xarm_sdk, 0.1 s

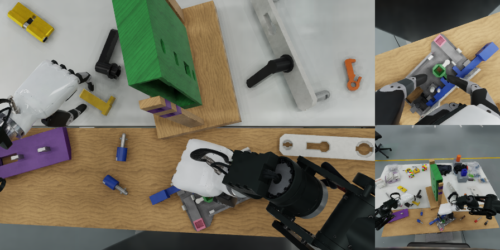R 249 -32 68, -35 1 -94, 21 97 -8, 28, tips -3 112 204, -4 160 210, -13 120 143, -34 125 144, -52 130 146. L 401 229 14, 7 -28 -96, 90 -39 18, 30, tips 11 110 206, 12 161 211, 20 119 144, 41 125 145, 59 131 146. Camera 317 -162 859, 6 22 -97, 12 -97 -21
right.set_servo_cartesian([249.0, -31.8, 67.6, -175.4, -20.2, 166.1])
right.set_gripper_position(224)
right.move_thumb(-2.9, 111.9, 204.1)
right.move_index(-4.0, 160.0, 210.2)
right.move_middle(-12.8, 120.2, 143.4)
right.move_ring(-33.8, 124.5, 144.4)
right.move_little(-51.9, 130.4, 146.2)
left.set_servo_cartesian([400.9, 228.7, 13.7, 169.5, 13.4, 64.4])
left.set_gripper_position(246)
left.move_thumb(10.6, 109.7, 206.3)
left.move_index(12.3, 160.7, 211.3)
left.move_middle(20.2, 119.3, 143.9)
left.move_ring(40.6, 125.4, 144.9)
left.move_little(58.5, 130.7, 145.6)

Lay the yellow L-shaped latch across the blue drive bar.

right.set_servo_cartesian([249.0, -31.8, 67.6, -175.4, -20.3, 166.2])
right.set_gripper_position(285)
right.move_thumb(-2.9, 112.4, 204.0)
right.move_index(-3.9, 159.6, 210.1)
left.set_servo_cartesian([401.0, 227.2, 11.0, 169.4, 13.5, 64.0])
left.set_gripper_position(135)
left.move_thumb(10.6, 113.3, 205.5)
left.move_index(12.2, 157.5, 210.1)
left.move_middle(20.2, 119.3, 143.8)
